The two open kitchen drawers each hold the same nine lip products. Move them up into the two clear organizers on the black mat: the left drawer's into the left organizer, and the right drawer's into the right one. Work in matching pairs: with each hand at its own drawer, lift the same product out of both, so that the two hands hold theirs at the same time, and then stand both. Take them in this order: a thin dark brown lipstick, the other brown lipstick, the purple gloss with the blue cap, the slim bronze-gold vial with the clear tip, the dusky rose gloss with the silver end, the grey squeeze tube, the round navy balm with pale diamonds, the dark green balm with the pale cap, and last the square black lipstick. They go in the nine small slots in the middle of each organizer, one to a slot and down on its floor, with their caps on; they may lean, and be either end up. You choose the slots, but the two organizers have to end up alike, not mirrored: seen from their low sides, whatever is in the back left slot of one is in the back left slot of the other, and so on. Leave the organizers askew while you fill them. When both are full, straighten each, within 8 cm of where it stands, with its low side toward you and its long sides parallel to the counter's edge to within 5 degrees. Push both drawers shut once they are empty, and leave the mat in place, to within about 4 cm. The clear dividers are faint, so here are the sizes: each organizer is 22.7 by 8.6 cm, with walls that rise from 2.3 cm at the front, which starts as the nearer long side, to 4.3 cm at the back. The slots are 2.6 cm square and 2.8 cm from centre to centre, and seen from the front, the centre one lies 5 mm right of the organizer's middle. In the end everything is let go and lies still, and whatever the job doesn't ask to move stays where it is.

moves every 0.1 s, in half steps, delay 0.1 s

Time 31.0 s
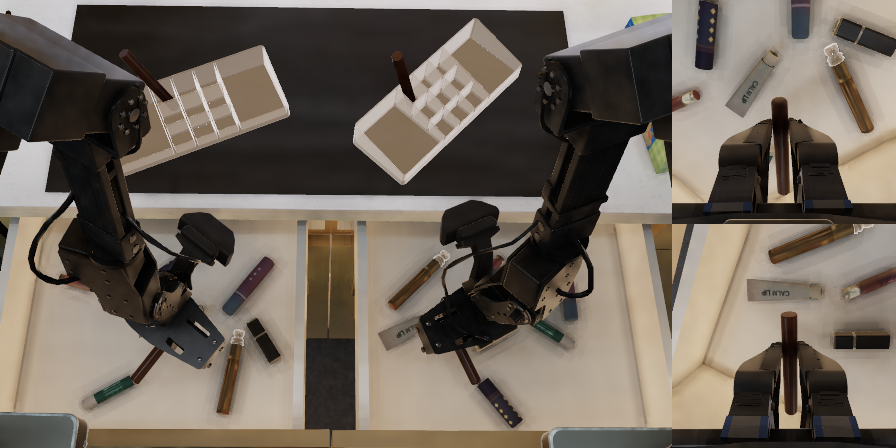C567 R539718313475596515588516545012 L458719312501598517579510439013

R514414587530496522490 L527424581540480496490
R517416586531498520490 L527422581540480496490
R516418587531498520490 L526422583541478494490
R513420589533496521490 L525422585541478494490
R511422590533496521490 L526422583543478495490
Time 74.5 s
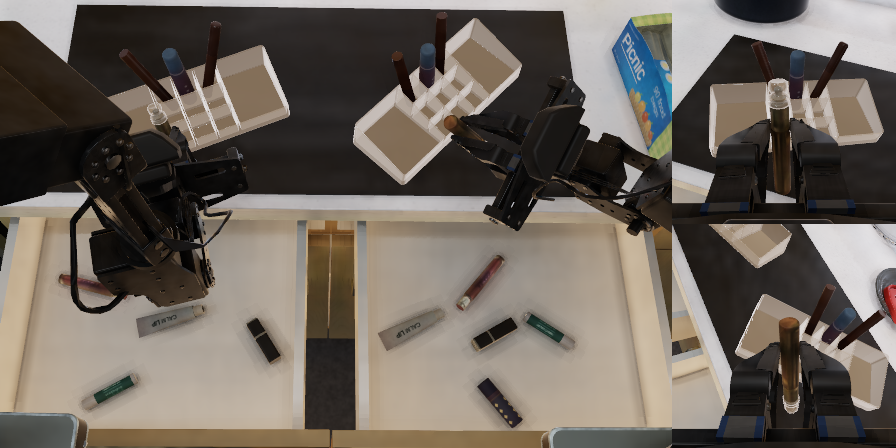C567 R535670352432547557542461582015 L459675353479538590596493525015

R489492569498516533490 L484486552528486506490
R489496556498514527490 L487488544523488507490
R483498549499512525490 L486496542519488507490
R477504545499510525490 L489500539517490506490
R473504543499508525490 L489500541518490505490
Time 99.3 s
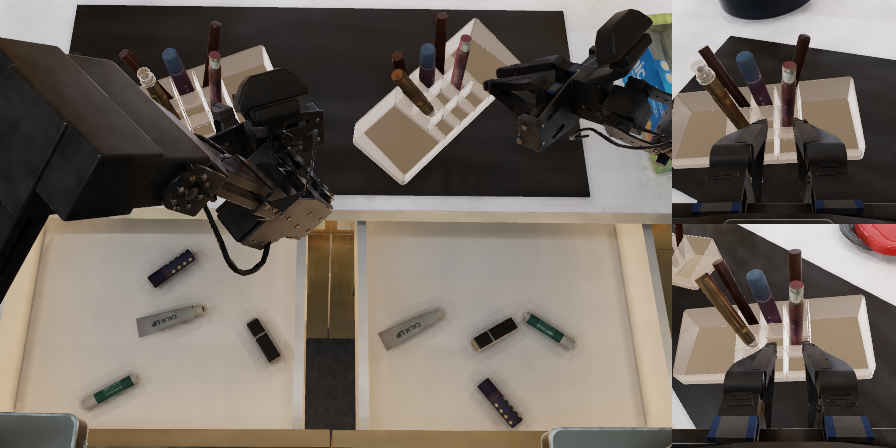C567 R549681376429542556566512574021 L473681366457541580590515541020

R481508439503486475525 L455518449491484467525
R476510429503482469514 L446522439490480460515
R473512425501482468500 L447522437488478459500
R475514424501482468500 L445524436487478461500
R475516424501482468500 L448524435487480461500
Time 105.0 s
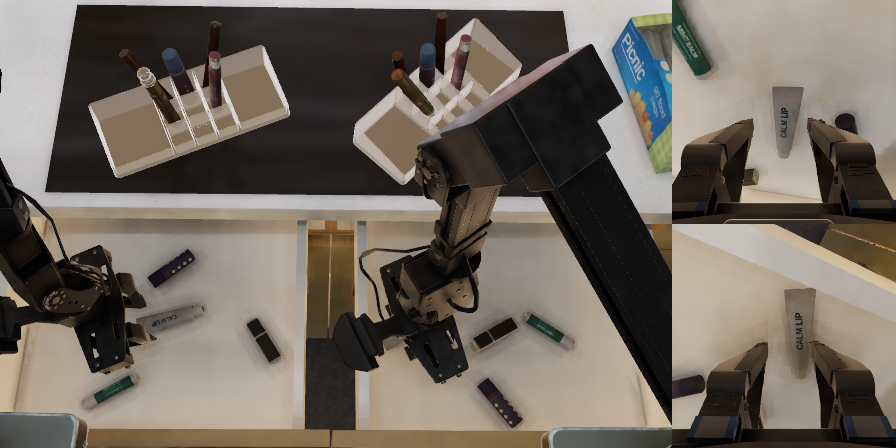C567 R531737311498600506458494590036 L445735315526596506471502596044

R494526515 L511528511
R495520513 L511520511504504501500
R498512512504502501489 L507510509504504501481
R499508508502502501489 L506506511504504500481
R496502511504502501494 L506504513503504499488
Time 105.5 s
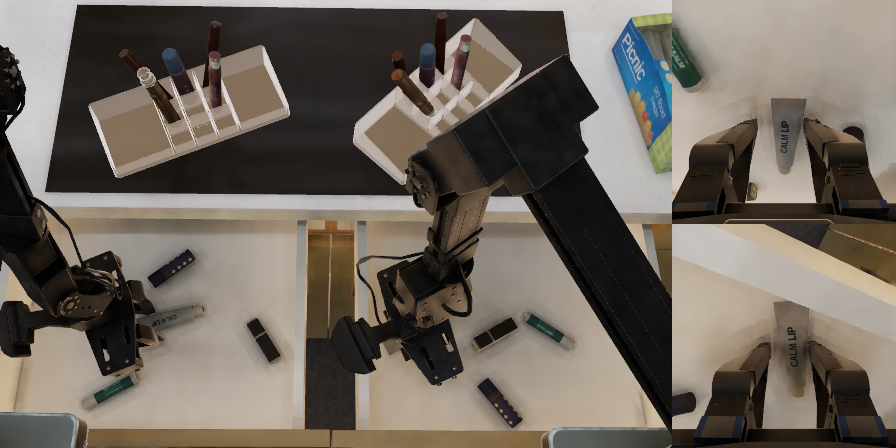C567 R531742312498600506458494590028 L446740315525597506471502596032

R496502511 L505502508
R495502509501500503488 L503502508503502499488
R496502509501500503488 L503502510503502499488
R496502509502500501491 L502502507502502501490
R498500510502502501491 L502500507502502501490
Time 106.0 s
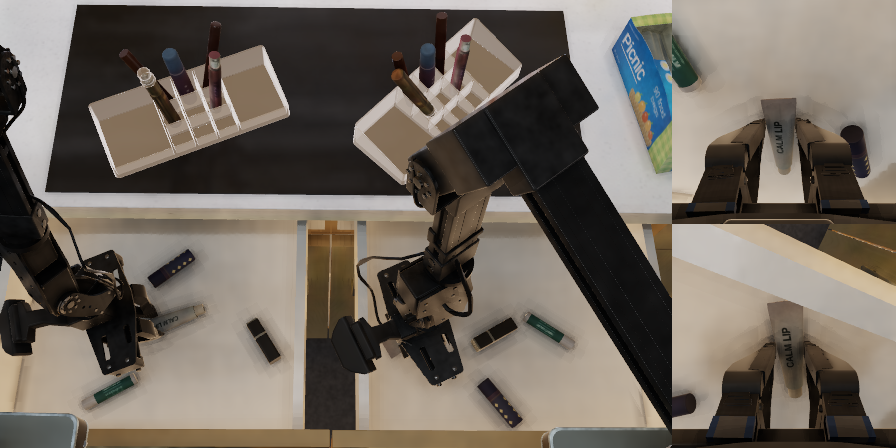C567 R531742312498600506458493590022 L447740316526596506472501596024

R496500511502502501491 L502500507502502501490
R497488507 L498488506
R498476506 L494476504
R499444504 L489446502
R499416504 L482422497
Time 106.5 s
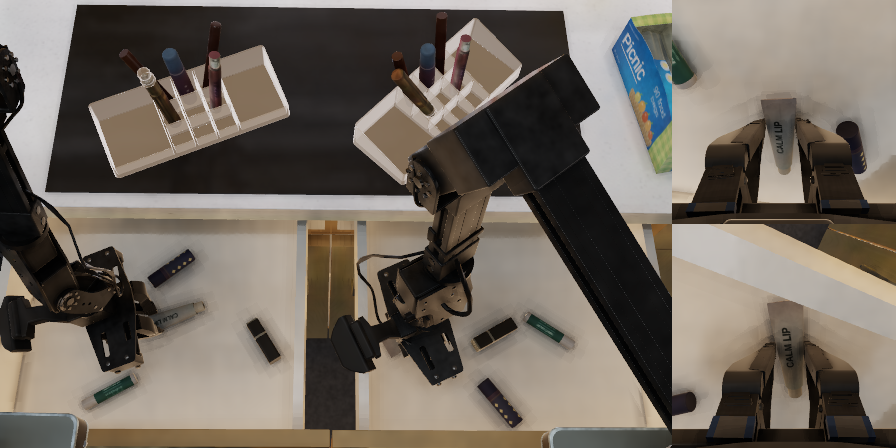C567 R531740312498600506458493591022 L447738317526596507473501596024

R499434502 L482440495
R497464503 L488468498
R499484502 L495488496
R497488503 L497492497
R497490503 L497492497
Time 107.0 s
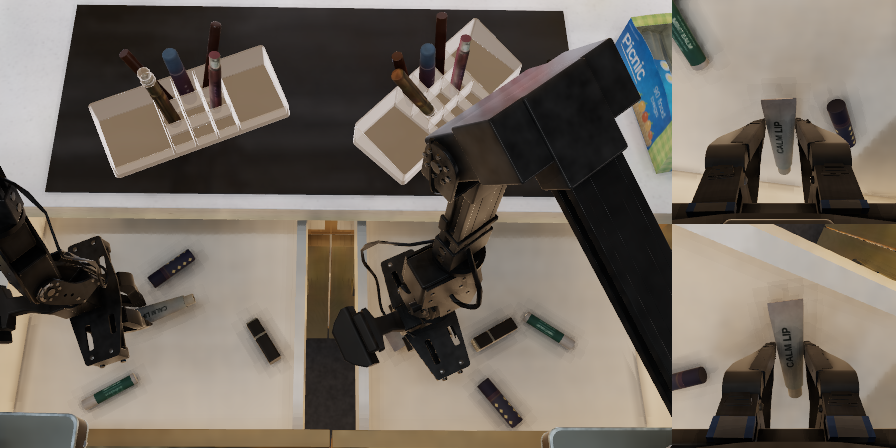C567 R531732312498600507459493591022 L445730317526596507474500597024

R496490505 L497494497
R499492504 L496496499
R497496503
hold
hold
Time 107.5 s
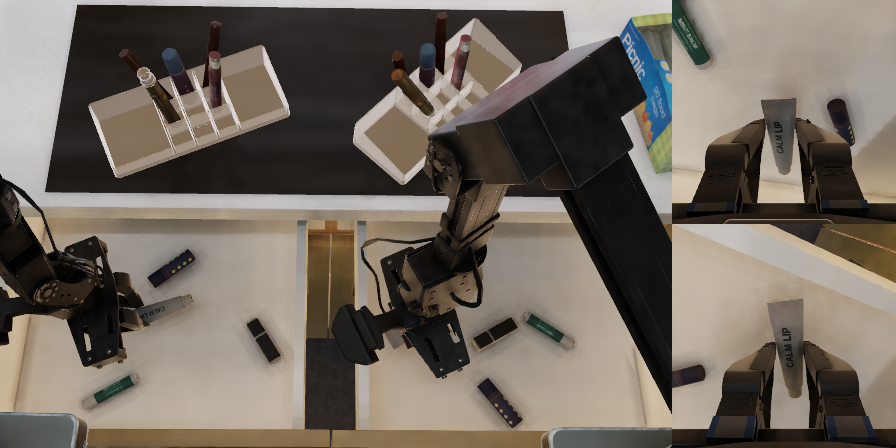C567 R531731312497600507458492591022 L444729316526596507473500596024

hold
R503480510503506508490 L504484506507506505490
R507464515508512514490 L510470512513514511490
R516446525511518521490 L518454520519522518490
R521434534512522526490 L524444520522528521490
R522428536512524530490 L524440522523528524490
R523428535512524530490 L521440523525526525490
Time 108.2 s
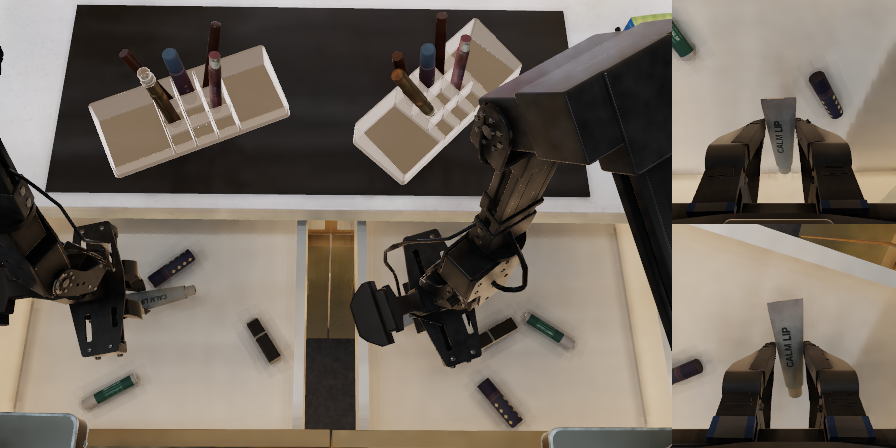C567 R532721316485598514471482594022 L446721320516597516488486598024

R521430536511524532490 L520440525524526526490
R521432536509524531490 L523438528524526526490
R522432538509524533490 L525438531525526525490
R521432540509524533490 L525440531525526525490
R520436542508524535490 L523440535524524526490
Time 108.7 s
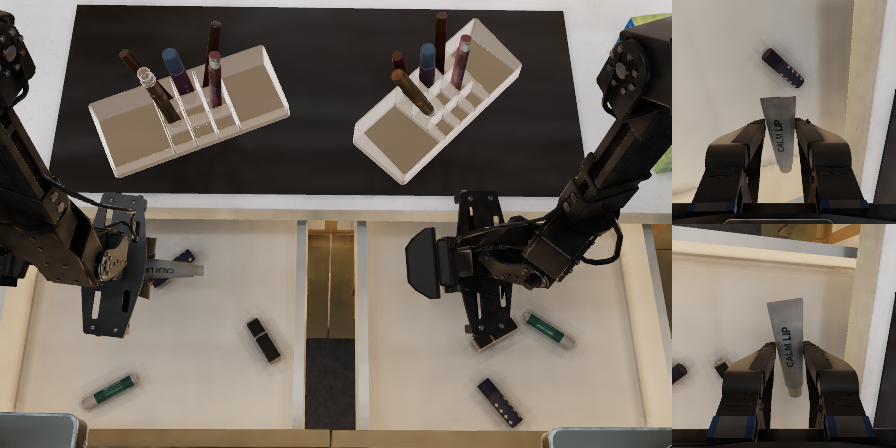C567 R535706324468592525493471596022 L450709325503595530512470594024

R520438544507524537490 L524440537524524526490
R520442548507524537490 L527440540523524528490
R519444550507522537490 L527440542523524528490
R520450553505522536490 L530442546523524530490
R520452559507522539490 L533440553523524530490
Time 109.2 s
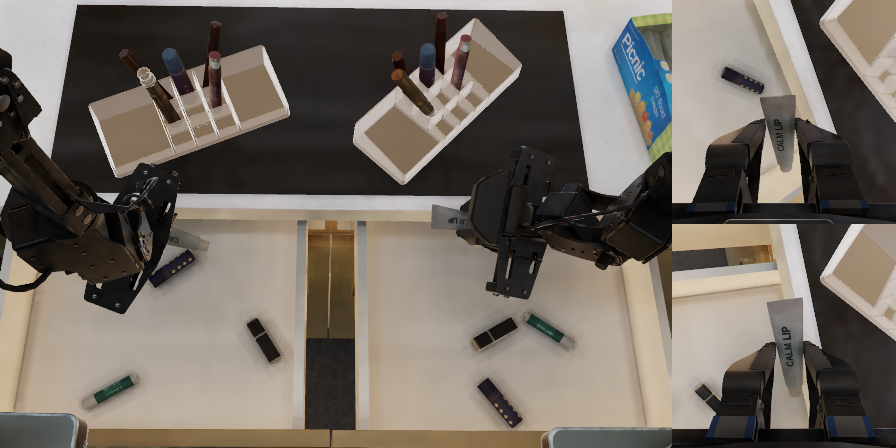C567 R539691335450578538521468593022 L454694332489587547542461582024

R516456570507522539490 L537442561523524530490
R516460575506522541490 L538444562523522530490
R516464577506520541490 L536446567522522532490
R516474575504520540490 L536450567521522534490
R513482571502518539490 L533454570521520536490
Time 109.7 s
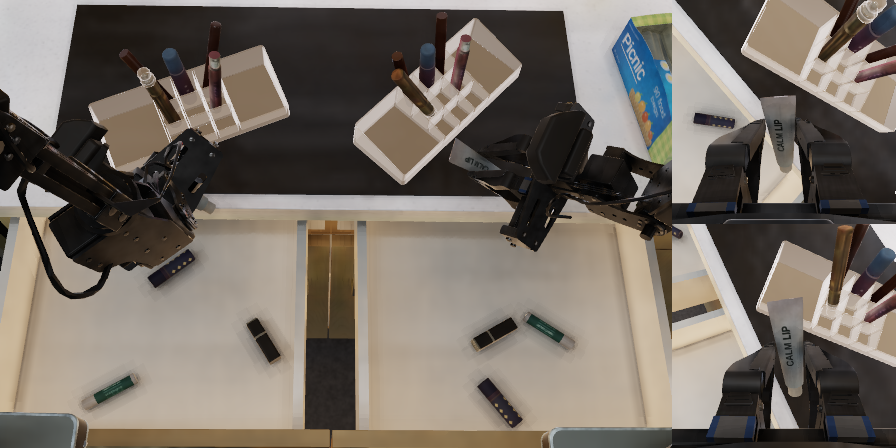C567 R542680349436559549543474586022 L458683343478576562566465567024

R510484575504518540490 L532458572520520538490
R506488575502518539490 L530466572517520539490
R506490575501518541490 L526472572517518539490
R497494574501518541490 L521478574515518540490
R496498571502518539490 L517482573515518540490
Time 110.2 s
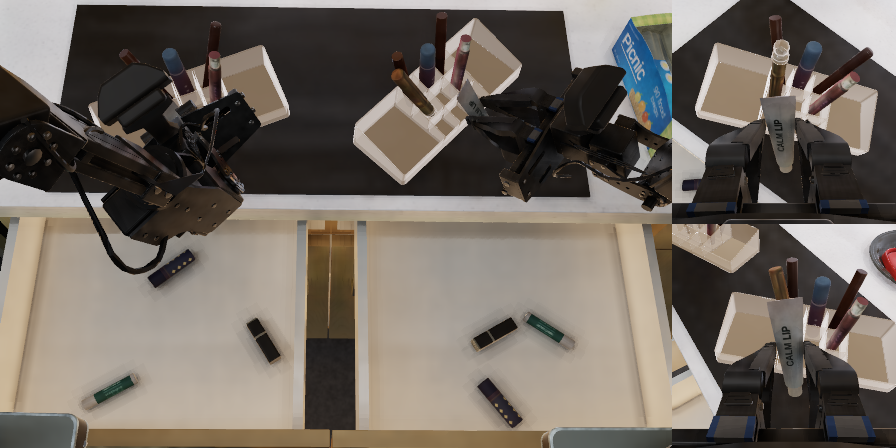C567 R542676364429539558559488580022 L462676357468560573583480552024

R496502550502512529490 L516488553512512526490
R489504541501508524490 L507492548509510523490
R481506538502508522490 L503496548509510523490
R481508538500508522490 L500496549509508521490
R483506532501506520490 L501496543508506518490
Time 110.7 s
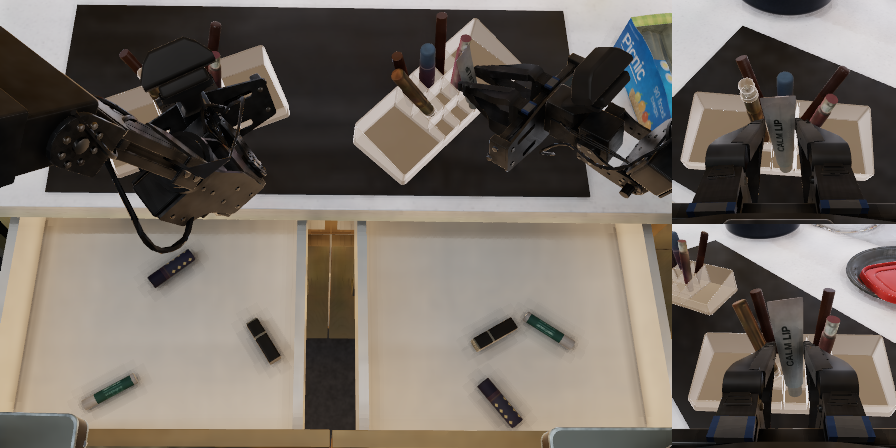C567 R540675374428525565567500574022 L462674367464549579590495544024

R491504524501504513490 L504494534506506513490
R493504519502504511490 L504496527506506511490
R493506519500504511490 L504498527507504509490
R488506519500504511490 L503498527506504511490
R487506518502504511490 L502498529505504510490
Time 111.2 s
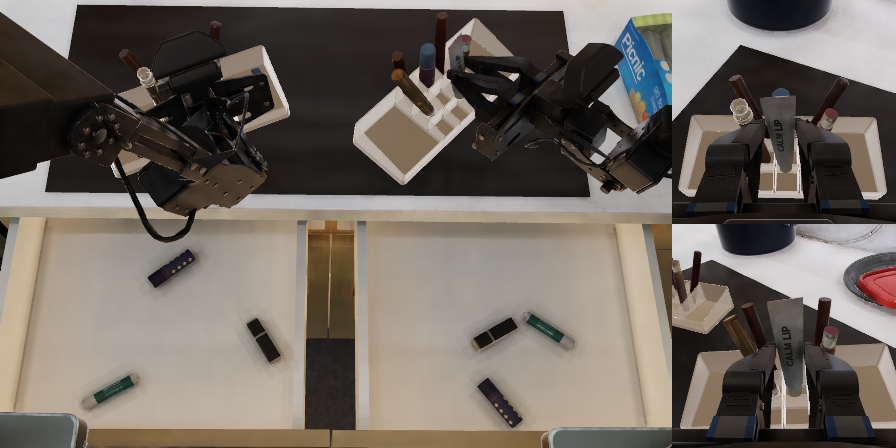C567 R538676378428519567569506572022 L461675371462544582591502541024

R487506517502504511490 L500498528505504510490
R492504514501502509490 L503498525505504508490
R496502511502500507490 L505494519505504504490
R501504509 L508496514
R502504507 L508496512
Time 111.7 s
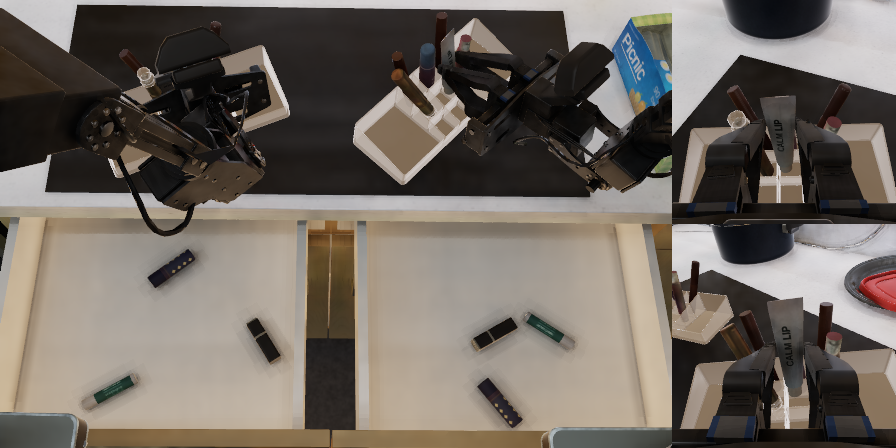C567 R536676380428515568570508571022 L460675374462541583592506539024

R502502505 L507496509
R500502504 L509496510
R502502505 L505496508
R503502503 L504498506
hold
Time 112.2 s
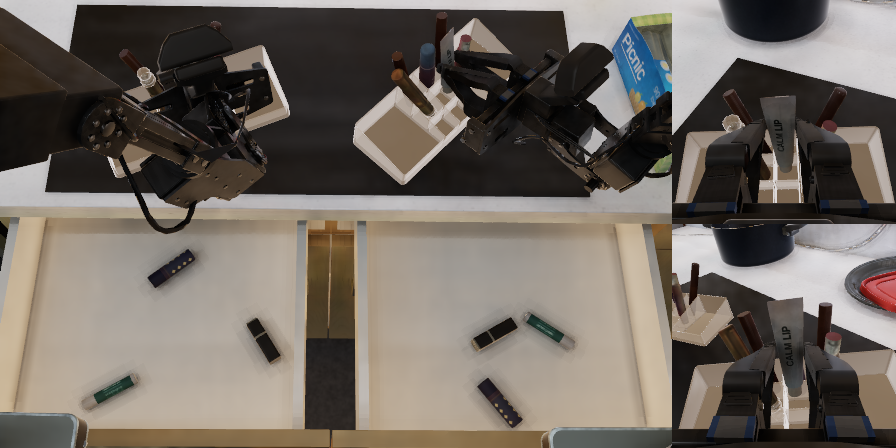C567 R536677380428514568569509571022 L461675375462540583592506539024

hold
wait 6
R501504503500502500490 L503506499500500504490
R501508503501504498490 L503510499502502507490
R502512501 L503516497
R500514500 L505516498
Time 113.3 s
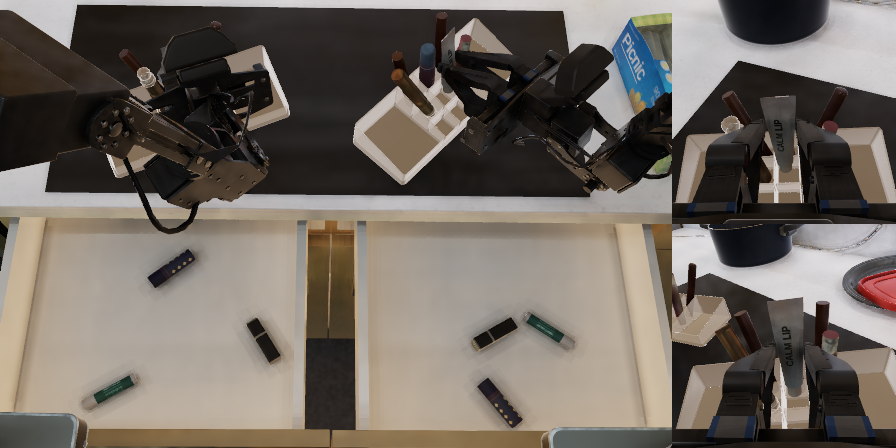C567 R536677381429514569570510570022 L460676375461539584592509538024

R496520499 L505518498
R498520499 L505520498
R496518500 L505518498
R498520499 L505518498
R496520499 L505518498
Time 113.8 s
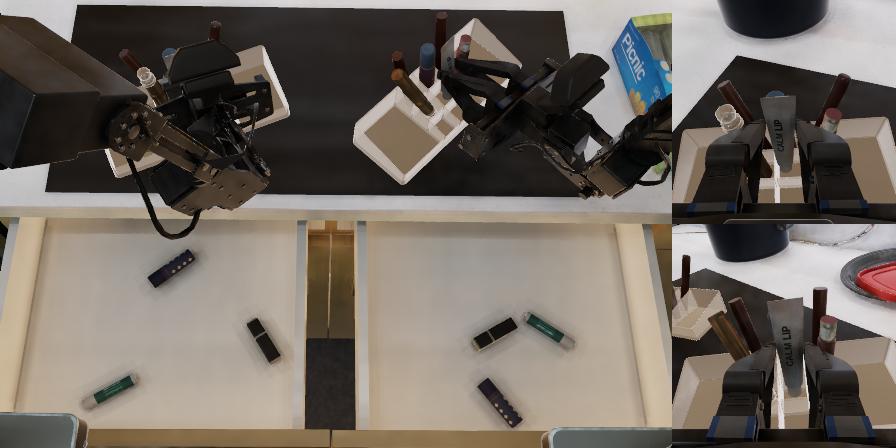C567 R537681381430514570571510570022 L460680375462538584592510538024

R496518499 L505516498
R496514499 L504512500
R496514500 L504514500
R496514500 L504514501
R494512500 L502512501
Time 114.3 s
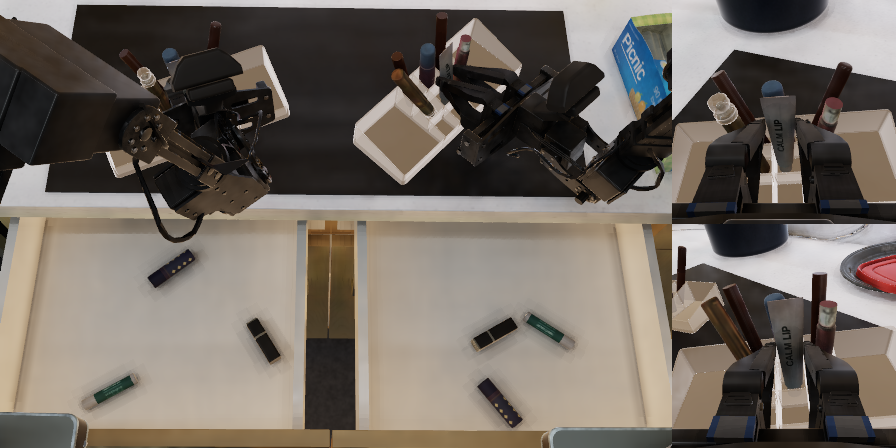C567 R537685381430514570571510570022 L461683375462538584592510537024

R494508500 L503508499
R494504500 L503504499
R493504497
R493502497
R494500498
R494500500
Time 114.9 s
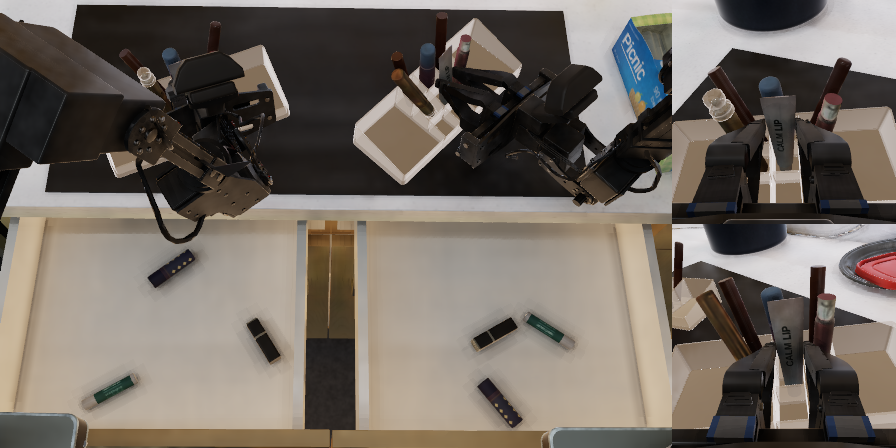C567 R537686381430514570571509569022 L461684376462538584592510537024

R494500498
R494500498
R498500499
hold
hold
